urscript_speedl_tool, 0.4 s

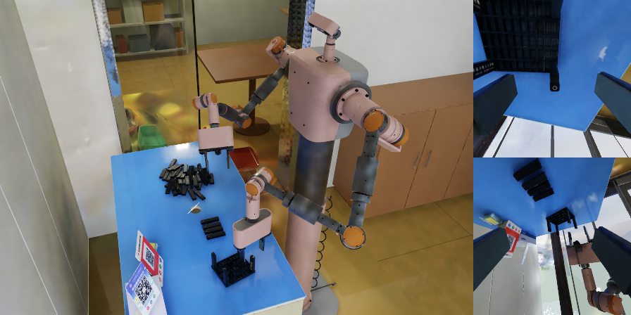R -76 911 1266, 9 70 -71, 99 -14 -2, 78. L 55 1042 930, 1 100 0, 81 -1 59, 77. Camera 1141, 0 56 83, 100 0 0

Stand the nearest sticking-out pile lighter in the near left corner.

speedl(in_tool([0.000, 0.000, 0.000, 0.00, 0.00, 0.00]), a=5) # right
rq_move(0) # right
speedl(in_tool([0.000, 0.000, -0.013, 0.00, 0.00, 0.00]), a=5) # left
rq_move(1) # left
